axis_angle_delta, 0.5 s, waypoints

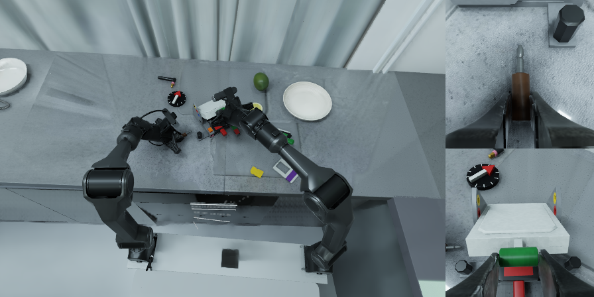R 415 55 138, 61 42 -67, 57 -82 1, 32. L 377 216 13, 37 -47 -80, -79 -61 -1, 13. Camera -115 28 873, 47 2 -88, 6 -100 1

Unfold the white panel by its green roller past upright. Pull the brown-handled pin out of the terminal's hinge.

right position: -0.2 0.4 1.7; rotation: 0.53 -0.80 0.28 2.8; gripper: 0.0
left rotation: -0.04 0.33 -0.94 0.2; gripper: 0.0
